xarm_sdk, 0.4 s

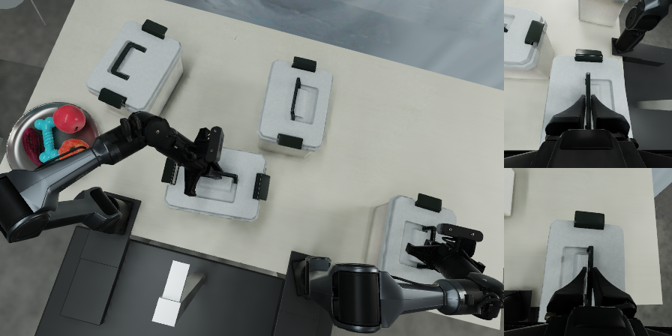R 153 -516 184, 43 -4 -90, 3 -100 6, 9. L 163 32 182, -4 -61 -79, -98 -13 15, 9. Camera 3 -49 981, 24 0 -97, 29 -95 7
right.set_servo_cartesian([153.4, -516.3, 183.7, 176.2, -25.4, 3.3])
right.set_gripper_position(78)
left.set_servo_cartesian([162.6, 31.7, 182.2, 169.4, -36.4, -76.4])
left.set_gripper_position(73)

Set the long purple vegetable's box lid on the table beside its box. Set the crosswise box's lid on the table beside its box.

right.set_servo_cartesian([153.3, -515.8, 195.3, 174.7, -25.5, 3.1])
right.set_gripper_position(0)
left.set_servo_cartesian([162.5, 33.0, 194.5, 169.4, -36.4, -76.5])
left.set_gripper_position(0)
